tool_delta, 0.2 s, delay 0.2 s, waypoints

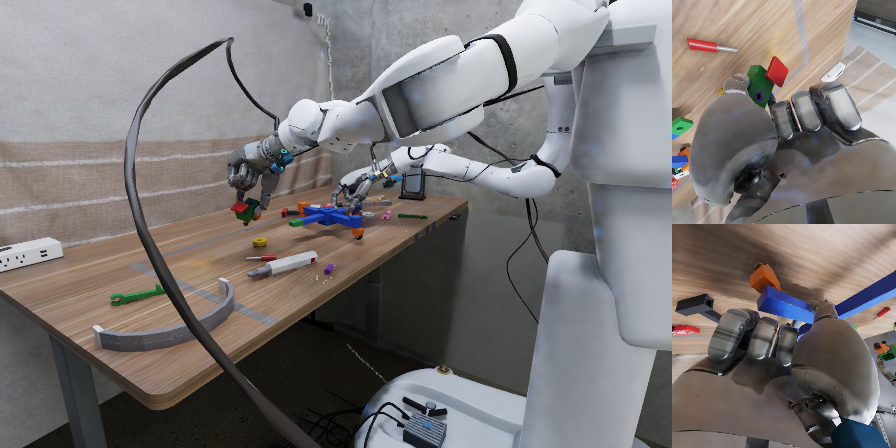R 20 268 1110, -29 91 -31, 73 -1 -69, 25, tips -48 -145 233, -46 -178 233, -20 -142 134, 1 -143 131, 21 -149 123. L -207 200 847, -28 94 -18, -90 -20 39, 32, tips -66 145 219, -66 188 220, -32 149 122, -11 151 120, 9 157 112. Camera 329, 0 27 96, 100 0 0

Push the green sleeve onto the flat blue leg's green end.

R500500500501500499475t500500500i500500500 L393484516495548550468i500500500
